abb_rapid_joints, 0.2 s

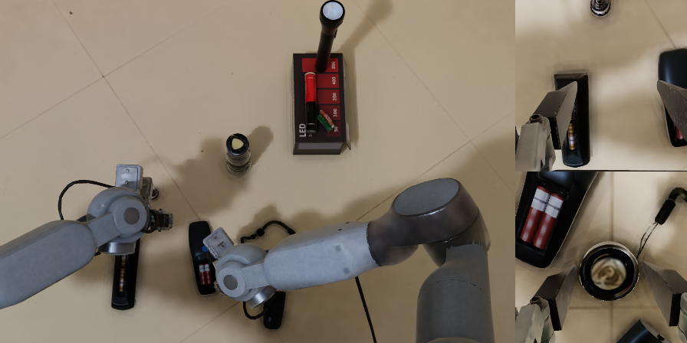R joints -13 72 -85 83 111 -20 49, 281 -1 20, 10 5 -99, 50 -86 1, 59. L joints 15 -46 60 -95 -114 29 -53, 400 162 120, 17 -2 -98, -15 -99 0, 67. Camera 97 -21 1460, 27 -3 -96, -12 -99 0
T_ROB_R: MoveAbsJ [-13.5,72.4,-85.4,83.2,111.2,-20.4,49.1], vmax, fine, tool0;
T_ROB_R: g_MoveTo 58.6;
T_ROB_L: MoveAbsJ [15.5,-45.7,59.7,-94.6,-114.3,29.0,-52.8], vmax, fine, tool0;
T_ROB_L: g_MoveTo 66.5;

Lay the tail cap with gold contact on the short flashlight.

T_ROB_R: MoveAbsJ [-13.5,72.5,-85.4,83.1,111.1,-20.4,49.0], vmax, fine, tool0;
T_ROB_R: g_MoveTo 59.6;
T_ROB_L: g_MoveTo 66.1;
